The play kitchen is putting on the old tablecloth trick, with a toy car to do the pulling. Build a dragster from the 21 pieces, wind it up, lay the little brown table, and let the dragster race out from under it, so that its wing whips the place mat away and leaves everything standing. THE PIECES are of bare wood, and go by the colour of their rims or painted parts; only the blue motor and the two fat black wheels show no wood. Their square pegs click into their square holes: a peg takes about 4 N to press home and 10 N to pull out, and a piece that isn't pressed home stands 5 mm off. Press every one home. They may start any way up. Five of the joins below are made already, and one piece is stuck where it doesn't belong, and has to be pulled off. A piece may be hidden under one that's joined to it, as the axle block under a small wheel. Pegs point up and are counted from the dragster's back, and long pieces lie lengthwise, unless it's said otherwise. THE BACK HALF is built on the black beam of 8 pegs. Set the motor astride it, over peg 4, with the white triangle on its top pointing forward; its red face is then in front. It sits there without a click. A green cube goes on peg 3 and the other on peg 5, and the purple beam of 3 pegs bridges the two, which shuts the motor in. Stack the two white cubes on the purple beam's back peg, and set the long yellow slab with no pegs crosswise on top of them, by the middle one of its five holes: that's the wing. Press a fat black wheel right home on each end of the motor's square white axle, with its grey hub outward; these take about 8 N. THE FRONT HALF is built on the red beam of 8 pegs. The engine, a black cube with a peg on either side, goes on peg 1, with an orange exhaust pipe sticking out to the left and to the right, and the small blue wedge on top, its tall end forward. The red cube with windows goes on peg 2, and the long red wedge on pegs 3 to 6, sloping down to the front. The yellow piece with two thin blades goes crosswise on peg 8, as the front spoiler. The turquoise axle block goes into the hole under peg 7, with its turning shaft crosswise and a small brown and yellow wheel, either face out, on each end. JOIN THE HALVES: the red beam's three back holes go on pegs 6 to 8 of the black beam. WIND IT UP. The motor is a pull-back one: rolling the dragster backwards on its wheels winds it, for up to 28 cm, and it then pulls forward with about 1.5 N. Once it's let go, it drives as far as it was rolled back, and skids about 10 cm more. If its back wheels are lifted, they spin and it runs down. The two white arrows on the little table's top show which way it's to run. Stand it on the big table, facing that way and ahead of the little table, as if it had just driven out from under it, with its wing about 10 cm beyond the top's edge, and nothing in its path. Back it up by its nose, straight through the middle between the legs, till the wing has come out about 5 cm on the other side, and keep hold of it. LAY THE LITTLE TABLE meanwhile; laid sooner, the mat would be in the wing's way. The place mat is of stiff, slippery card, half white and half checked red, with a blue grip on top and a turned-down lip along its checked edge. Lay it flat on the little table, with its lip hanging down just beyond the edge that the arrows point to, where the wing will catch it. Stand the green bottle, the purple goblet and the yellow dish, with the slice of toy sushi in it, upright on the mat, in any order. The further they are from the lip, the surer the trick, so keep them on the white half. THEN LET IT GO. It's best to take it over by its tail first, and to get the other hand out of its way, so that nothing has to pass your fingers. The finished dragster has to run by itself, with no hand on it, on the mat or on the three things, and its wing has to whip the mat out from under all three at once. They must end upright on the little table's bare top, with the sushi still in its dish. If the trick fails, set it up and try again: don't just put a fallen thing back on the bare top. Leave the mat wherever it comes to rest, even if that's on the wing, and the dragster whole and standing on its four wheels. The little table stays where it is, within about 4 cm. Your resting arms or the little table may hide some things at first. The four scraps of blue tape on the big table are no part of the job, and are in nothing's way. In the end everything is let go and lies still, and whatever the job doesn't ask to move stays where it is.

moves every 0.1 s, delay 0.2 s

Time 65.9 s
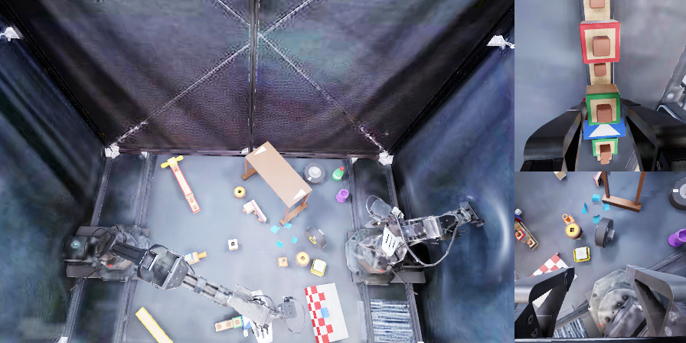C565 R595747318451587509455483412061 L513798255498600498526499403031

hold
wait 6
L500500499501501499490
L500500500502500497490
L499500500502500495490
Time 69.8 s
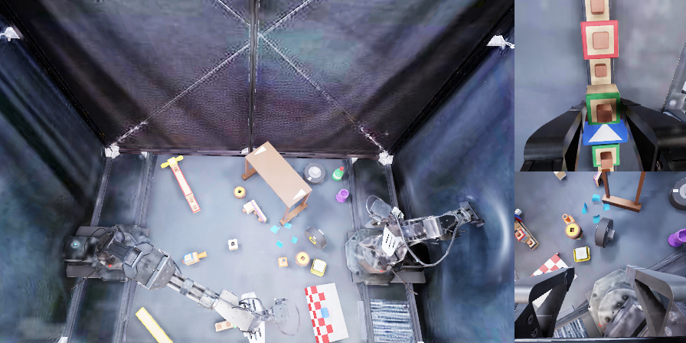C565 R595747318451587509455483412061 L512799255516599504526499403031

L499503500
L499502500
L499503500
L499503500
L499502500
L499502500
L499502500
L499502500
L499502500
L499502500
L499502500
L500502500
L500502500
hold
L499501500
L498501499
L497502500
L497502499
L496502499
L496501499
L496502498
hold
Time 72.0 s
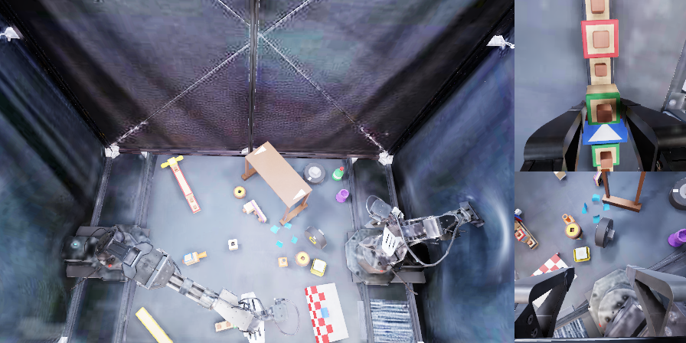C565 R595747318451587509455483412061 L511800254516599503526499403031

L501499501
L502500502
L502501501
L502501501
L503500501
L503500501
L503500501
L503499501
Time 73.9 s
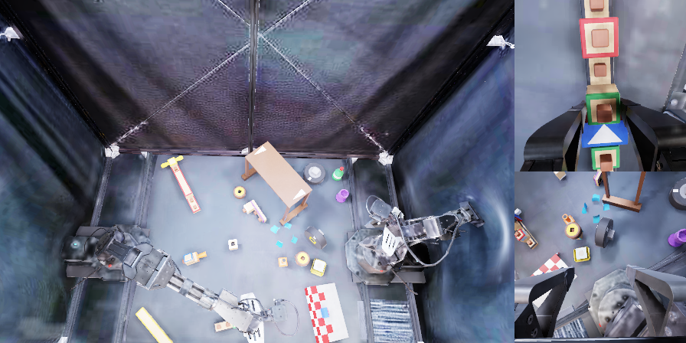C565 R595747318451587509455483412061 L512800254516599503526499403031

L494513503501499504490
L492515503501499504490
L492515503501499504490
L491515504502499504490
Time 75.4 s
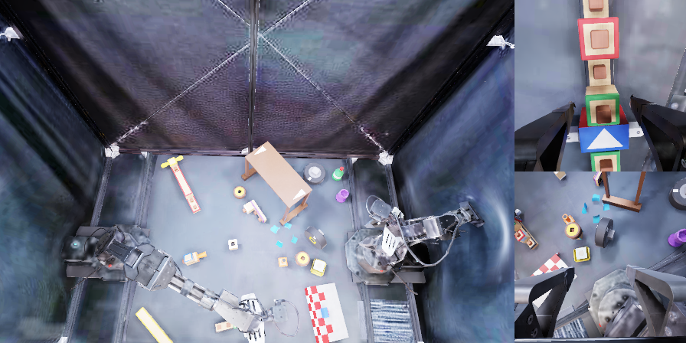C565 R595747318451587509455483412061 L512802254517599503526498403057

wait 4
L500496500
L500494500
L498484499
L497474498
L500463505500499498487
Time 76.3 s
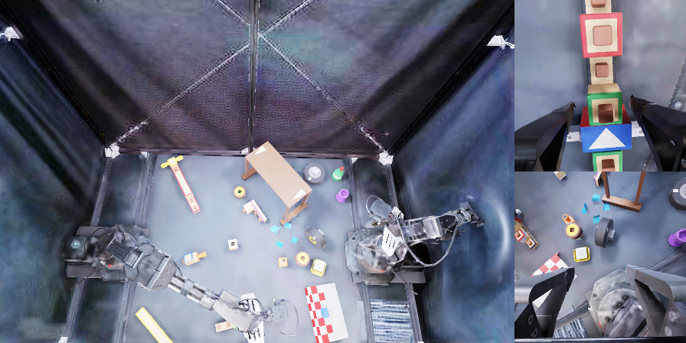C565 R595747318451587509455483412061 L511802254515599504526499403057

L505459513499497497487
L513460535500495494492
L519463555500492492500
L519469573501490491500
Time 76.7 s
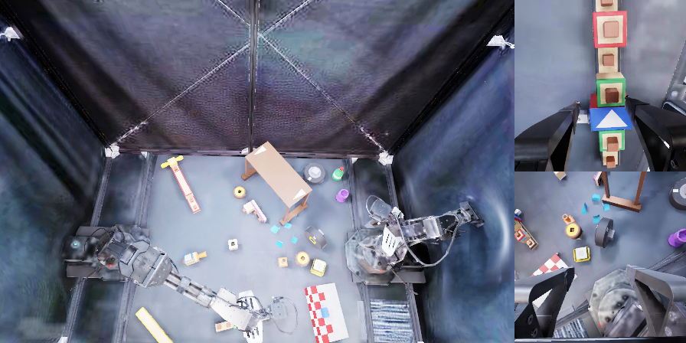C565 R595747318451587509455483412061 L511793258516599505528500404045

L517474579502490491500
L510479580502490491500
L505482578503491491500
L499488578503491491500
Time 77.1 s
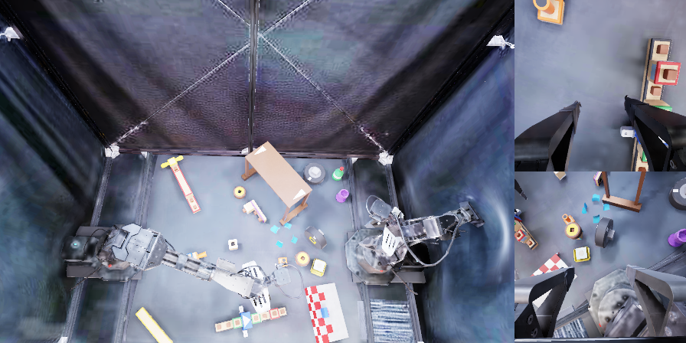C565 R595747318451587509455483412061 L516785281523597508538499407045

L495493578504492491500
L488501578504492492500
L484506577504493492500
L478514573504493493500
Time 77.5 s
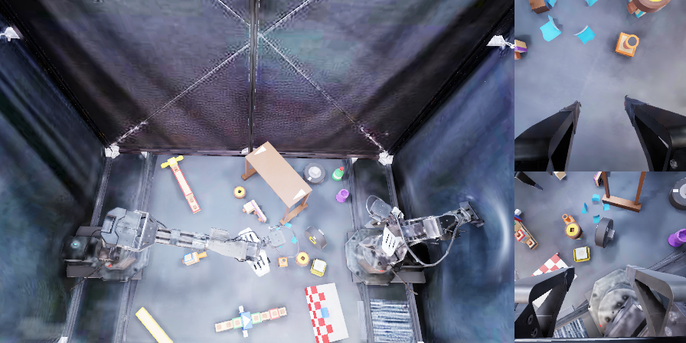C565 R595747318451587509455483412061 L516783309531594515547498412045

L474519571504494493500
L469525564504495494500
L467528560504496494500
L473526544503497495500
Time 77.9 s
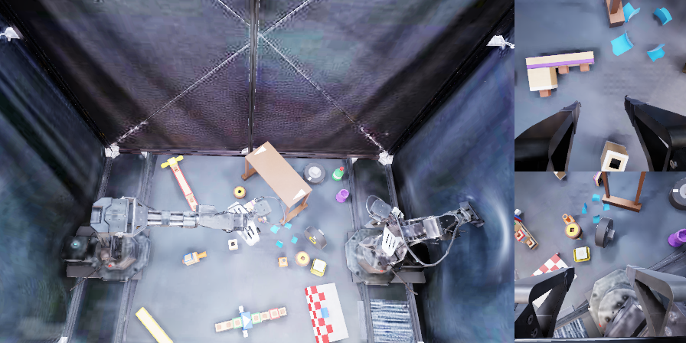C565 R595747318451587509455483412061 L506790338537590523555498417045

L482522531502498496500
L492513514
L498507505
L500504501
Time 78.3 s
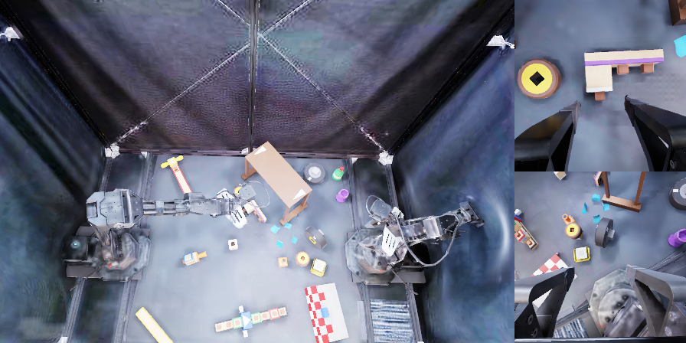C565 R595747318451587509455483412061 L499797351541587527558498418045

L500504500
L500504499
L500504499
L500504499
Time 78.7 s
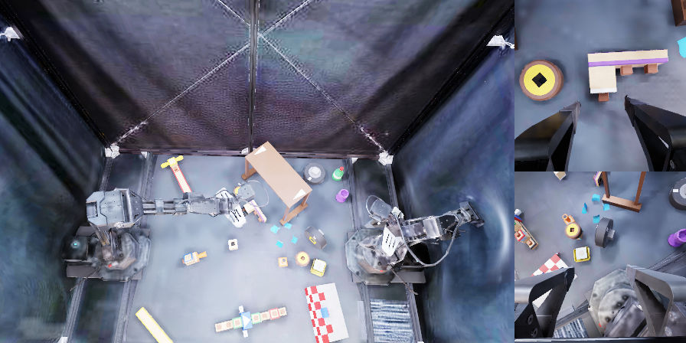C565 R595747318451587509455483412061 L499797351542587527557498418045

L499504500
L499503500
L499503500
L500502500
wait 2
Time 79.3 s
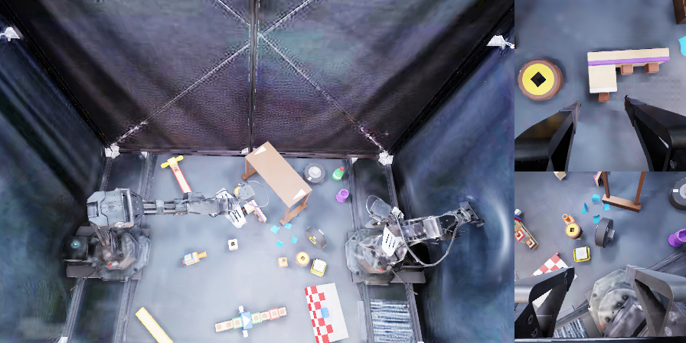C565 R595747318451587509455483412061 L499798351541587527557498418045

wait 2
L502502501
L503505502
L508510504
L512515507
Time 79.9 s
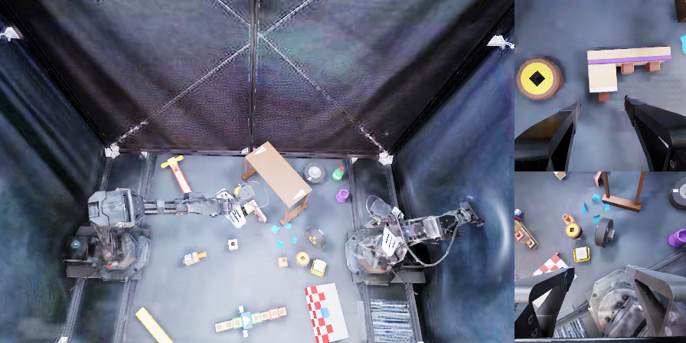C565 R595747318451587509455483412061 L499799351541587526557498418045

L514513507
L513510508500500498500
L510503506
L507500504
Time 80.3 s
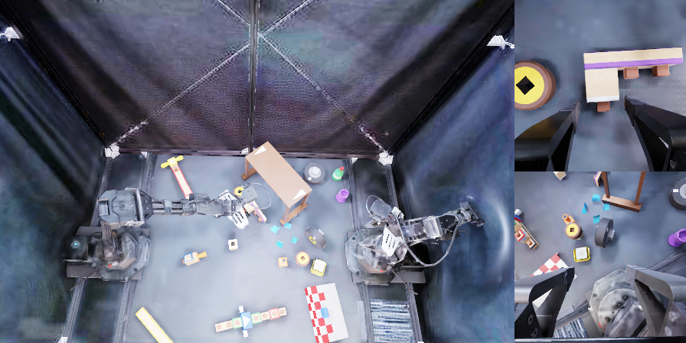C565 R595747318451587509455483412061 L502806352540588526557498418045

L505496503
L505496503
L504495503
L504496502
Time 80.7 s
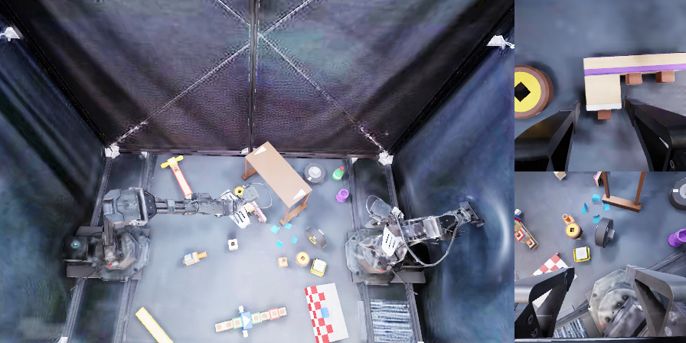C565 R595747318451587509455483412061 L502807353540588526558497418045

L504496502500501499473
L502496501500501499473
L500499501500500500485
L500499501500499500488
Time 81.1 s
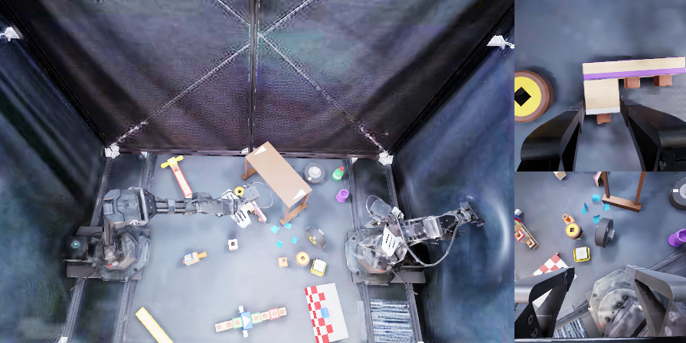C565 R595747318451587509455483412061 L503806353541588525557497418032

L500499500500500500488
L501499499500500500488
hold
hold
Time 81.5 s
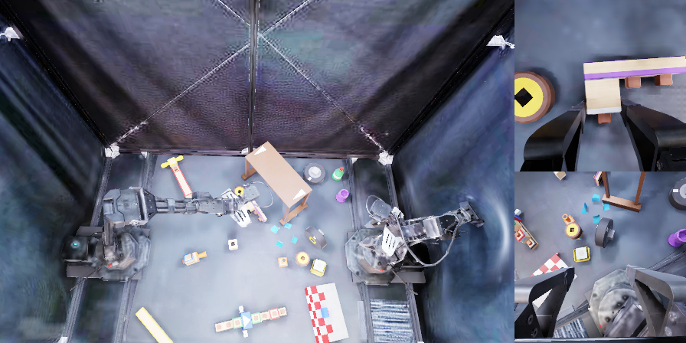C565 R595747318451587509455483412061 L503806354541588526557497418031

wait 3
L500495500
L500491500
L501480495497497499490
L501469490495495499490
L501463470486490499490
L501462450478485499490
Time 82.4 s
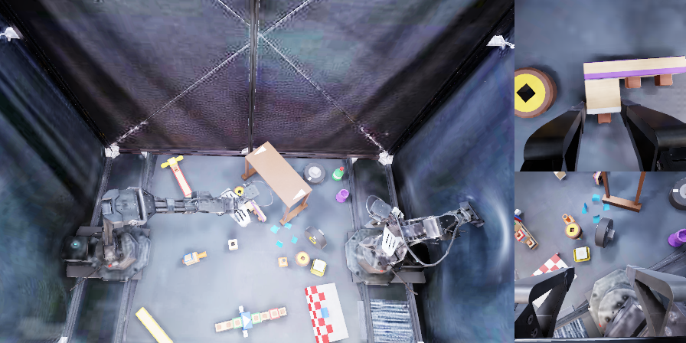C565 R595747318451587509455483412061 L502804353539589525560496420031

L501464432472484501490
L501465423469485502490
L501468420468487503490
L500469419467489503490
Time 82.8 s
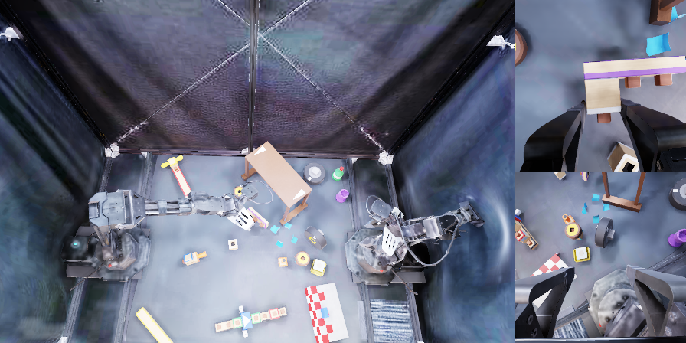C565 R595747318451587509455483412061 L502792338535593507573478436031

L500471419467490503490
L500472419468491504490
L500475418467491505490
L499477416466491506490
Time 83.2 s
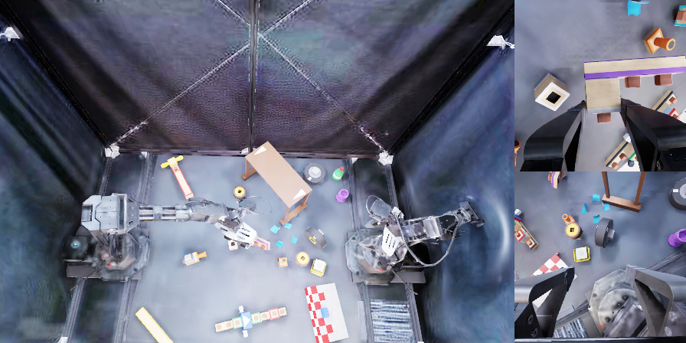C565 R595747318451587509455483412061 L502783313531592476583461460031

L497482416464488510490
L494488416463487514490
L490500418462485521490
L487509419461484526490
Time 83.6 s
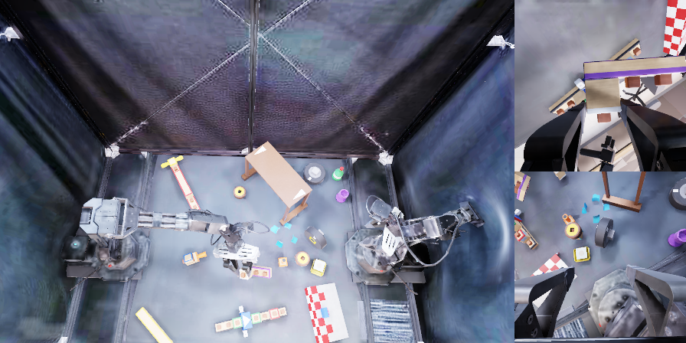C565 R595747318451587509455483412061 L503776286530578445590458489031

L486515431466486527490
L486518442470488526490
L490518464481492518490
L493517481489495512490
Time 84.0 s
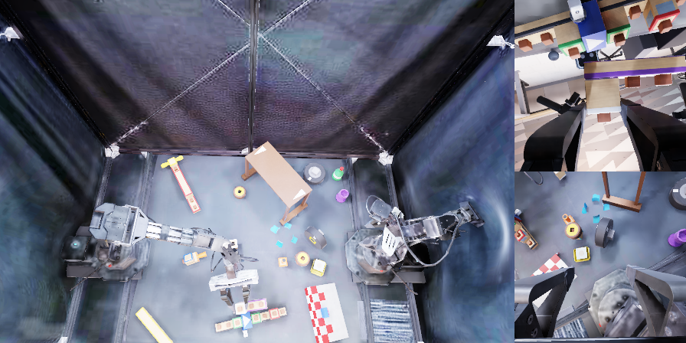C565 R595747318451587509455483412061 L500779262524556421597485519031

L495512492495498506490
L495509496497499504490
L495506497498500503490
L495506497499500503490
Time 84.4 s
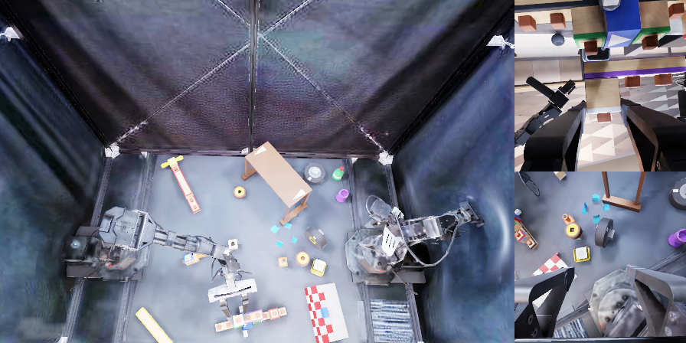C565 R595747318451587509455483412061 L499783256523549416597499526031

L495505497
L495505497
L495503497
L496502498
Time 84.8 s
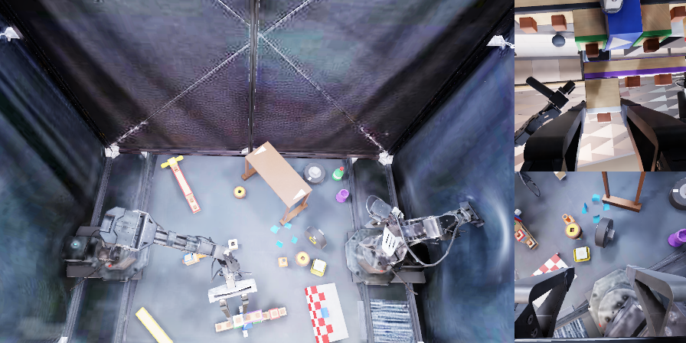C565 R595747318451587509455483412061 L499784256523549416597500526031

L498501499
L499500499
hold
hold
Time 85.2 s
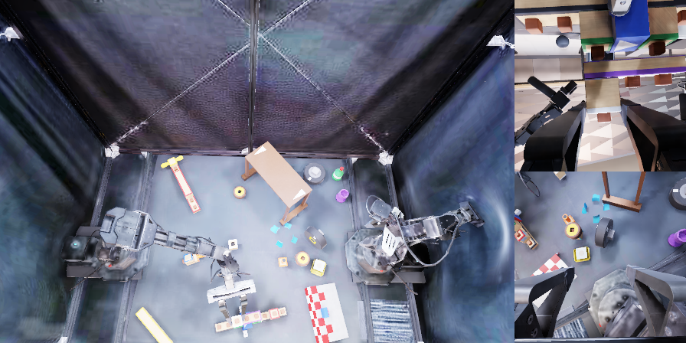C565 R595747318451587509455483412061 L498785255522548415597501526031

L500502498
L500503495
L500503496
L500502498
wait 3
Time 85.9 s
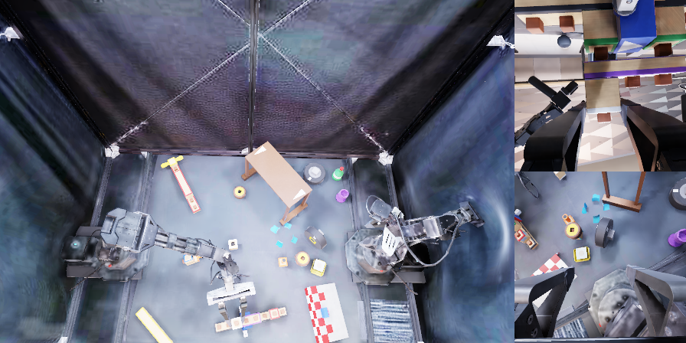C565 R595747318451587509455483412061 L498785254521548415597502526031

hold
L500501501
L500502501
L501503501
L501504501
L501503501
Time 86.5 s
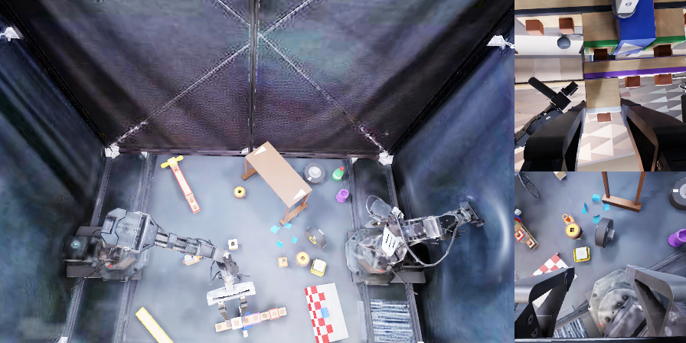C565 R595747318451587509455483412061 L498786254522548415597502526031

hold
L501502501
L500502500
hold
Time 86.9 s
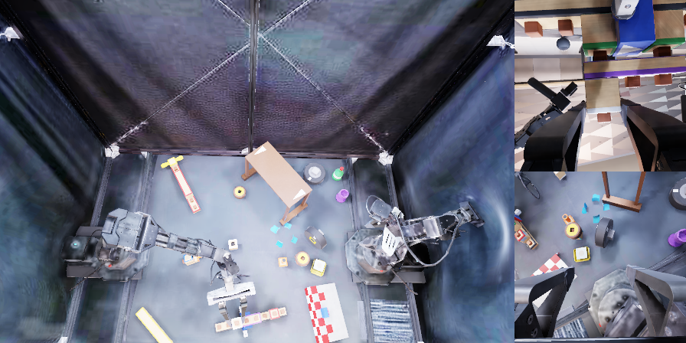C565 R595747318451587509455483412061 L498786254522548415597502526031

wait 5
L500501501
L500500503
L500500503
L500499503
L500497502
L500496503
L500496502
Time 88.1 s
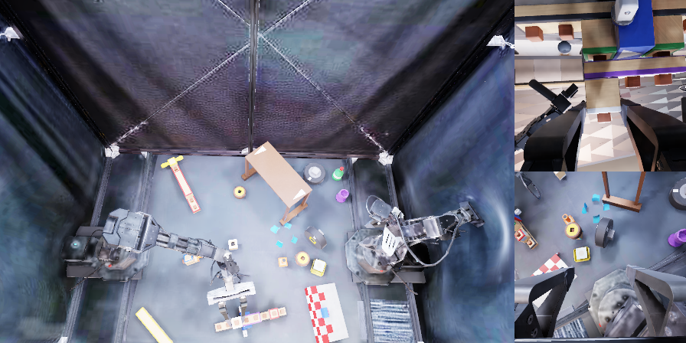C565 R595747318451587509455483412061 L498787254521549415597502525031

L500496502
L500497501
L500498500
L501498499
L501498499
L500498499
L501498499
L501498499
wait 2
L500502501
L499505501
L499509501501500501490
L499512502
L497515502502500503490
L497517503503499503490
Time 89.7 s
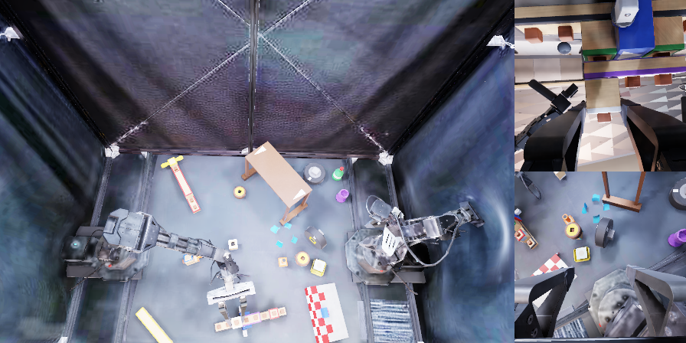C565 R595747318451587509455483412061 L498788254522548415597501525031

L496519503503499503490
L497521504504499504490
L495522505504500504490
L495526506505500505490
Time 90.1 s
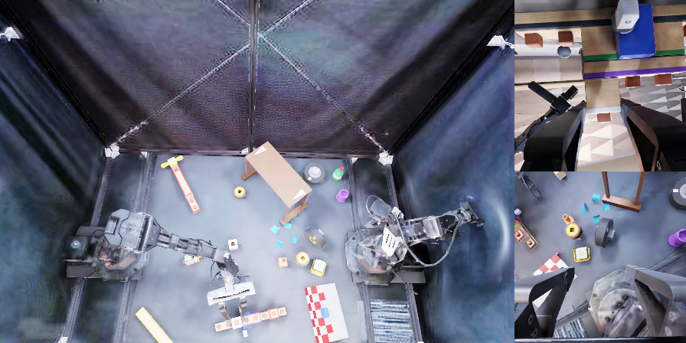C565 R595747318451587509455483412061 L498789254522548415597501526031

L494528506506500505490
L500500500500500500490
L500500500
L499504501
L498504501
L499504501
R496496499500499498500 L498504501501500501528
R494491497501499497500 L498504501501500501528
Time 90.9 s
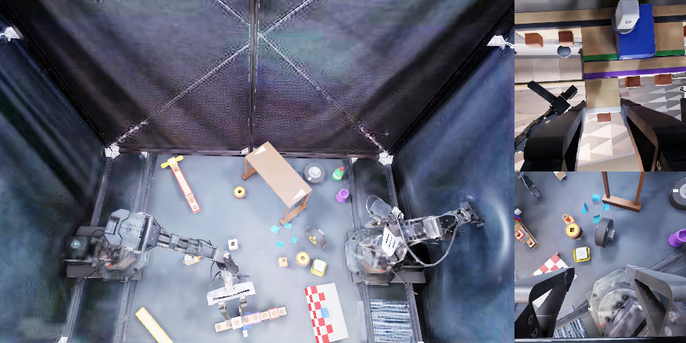C565 R595747318451587509455483412061 L498789254522548415597502526031

R495491497 L499503501501500501520
R497494498 L500500500
R499497499
R499497500
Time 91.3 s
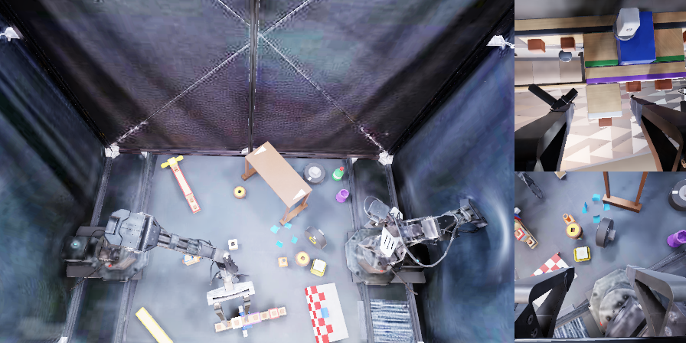C565 R594746317453588509455485412061 L497790255522550416596502526057

R499497500
R499497500
R499498500
hold
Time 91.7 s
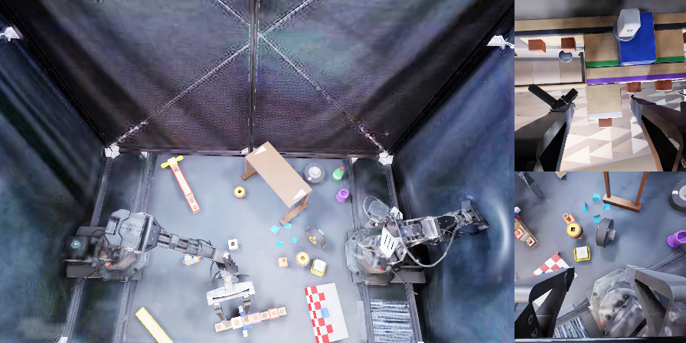C565 R594745317453588509455485412061 L497790255522550416596502526057

hold
hold
hold
R500495496502499499500 L499491499500502497500
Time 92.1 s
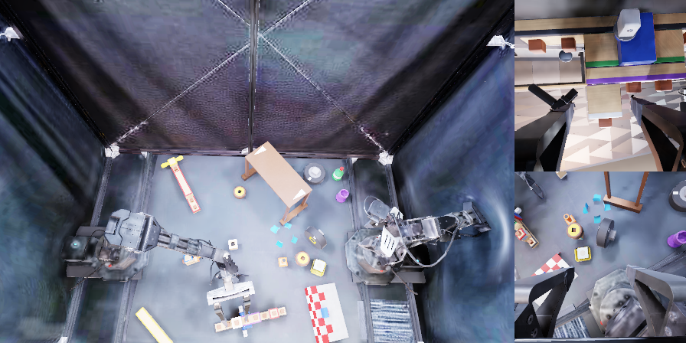C565 R593745317453588509455485412061 L497790255522550416596502526057

R499492494502497497500 L497483497500503495500
R499492491503496498500 L498483498500503495500
R497484481506494495500 L483468495504510490500
R494475472510491492500 L466456492508517485500
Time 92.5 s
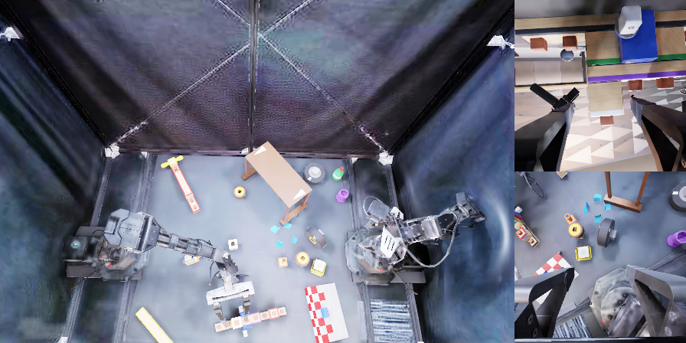C565 R593743316455589509455486412061 L497789255521550416597501525057

R489471464512490490500 L446450493514524481500
R485472461511493489500 L432455495518527480500
R479477457509493488500 L427464505521528479500
R476481454507492487500 L426472512523528479500
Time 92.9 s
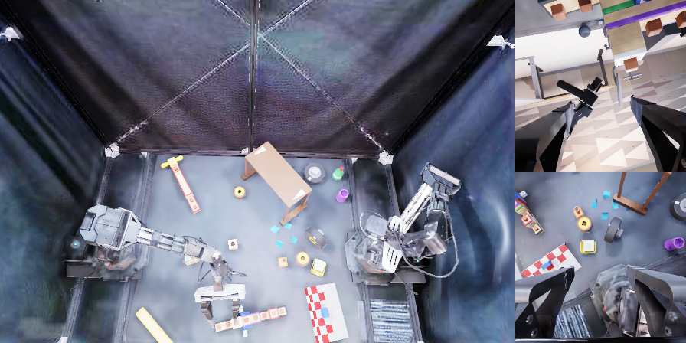C565 R589733303463592515466501406061 L482773253512558419598480500057

R470487455505492486500 L430482524525525479500
R467492455504491486500 L434488531526524479500
R462498456503492487500 L442495540526521479500
R459502457502492487500 L448500545527519478500
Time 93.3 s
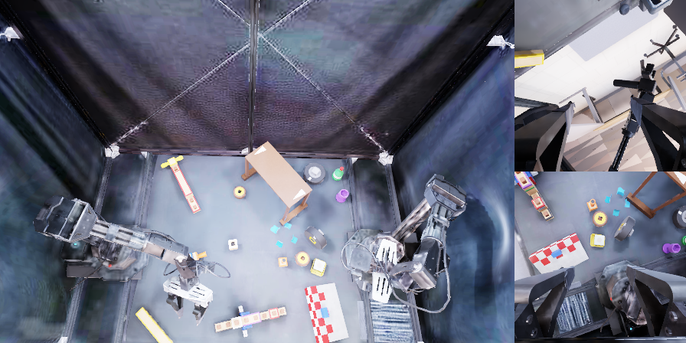C565 R578728285478596520479515403061 L458763258507577436585462463057

R455508461501492487500 L457505550527516477500
R452512463500492487500 L463507553528514476500
R449518468498492487500 L473510553526512477500
R448522470497492488500 L480511550524510478500
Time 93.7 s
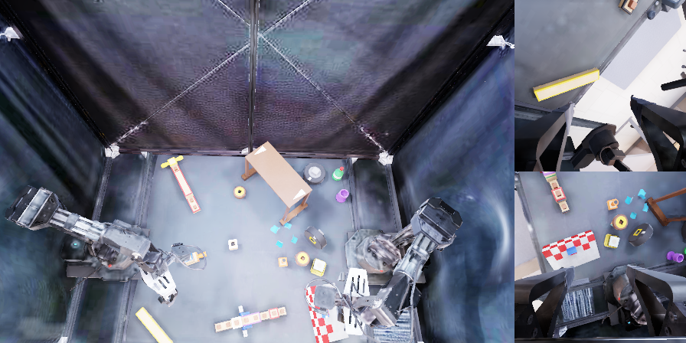C565 R563732271492597522492521403061 L442762271517589457566457438057

R447528476496493488500 L489511537517507485500
R446532479495493489500 L495509524512505490500
R446537485494493489500 L500507512507503495500
R447539489493493490500 L501505505504502498500
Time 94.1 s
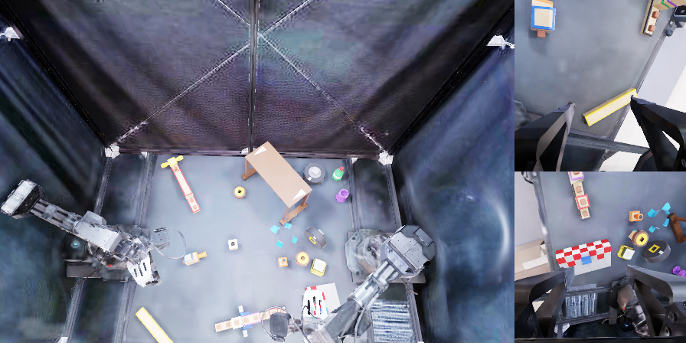C565 R542744259507598521507520402061 L434764286536590476550460423057

R449542494492493491500 L502504501
R451544498491493491500 L502503500
R456545503491494492500 L502503500
R460545506490494493500 L502503500
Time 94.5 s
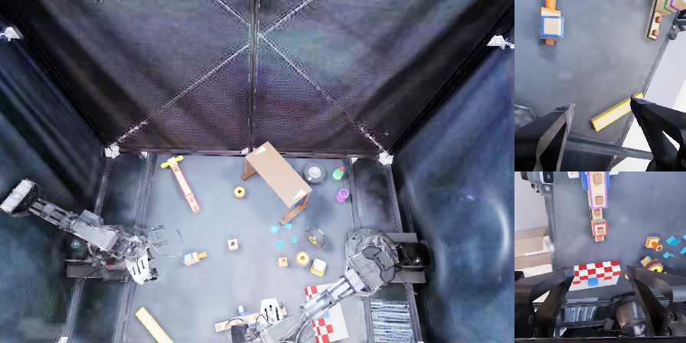C565 R522764255521596516520512403061 L433764288538590478548460422057

R472532506492496496500 L502504501
R482520504493498498500 L501503500
R492501501495499501500
R497489498497499503500
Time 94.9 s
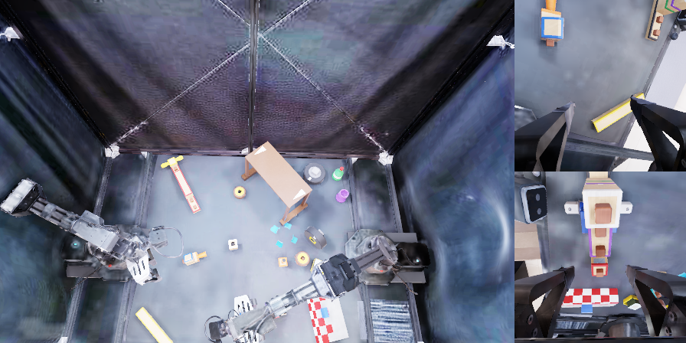C565 R508787258533594510527501404061 L434765288538590479548461421057

R499481498497499504500
R500481498498500503500
R501480499498500503500
R502480499498500503500
